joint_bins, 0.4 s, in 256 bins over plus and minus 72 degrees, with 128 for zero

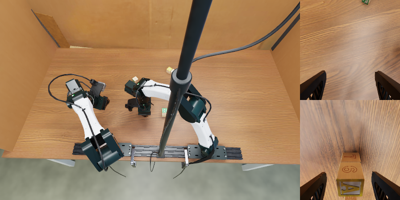R joints 57 121 94 -64 0 -34, 218 83 55, -1 -3 -100, 100 1 -1, 59. L joints 35 59 47 -56 27 47, 226 309 161, 53 -18 -83, -30 -95 1, 66. Camera -196 30 930, 49 3 -87, 3 -100 -1

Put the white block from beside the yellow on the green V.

128 126 133 121 128 128 156 119 133 130 131 123 124 171
